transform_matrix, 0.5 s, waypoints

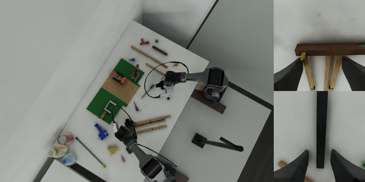R 263 -203 15, -1 1 -100, 76 65 0, 36. L 304 149 23, -18 -19 -96, 69 -73 1, 65. Camera 291 131 1440, 8 -14 -99, -86 -50 0
right matrix: -0.648 0.761 -0.014 0.263 0.761 0.649 0.009 -0.203 0.016 -0.004 -1.000 0.015; gripper: 0.036
left matrix: 0.704 0.685 -0.185 0.304 0.659 -0.728 -0.188 0.149 -0.263 0.010 -0.965 0.023; gripper: 0.065

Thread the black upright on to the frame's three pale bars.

right matrix: -0.648 0.761 -0.011 0.263 0.761 0.648 0.010 -0.203 0.015 -0.001 -1.000 0.014; gripper: 0.000
left matrix: 0.704 0.686 -0.185 0.303 0.659 -0.728 -0.188 0.149 -0.264 0.010 -0.965 0.023; gripper: 0.025
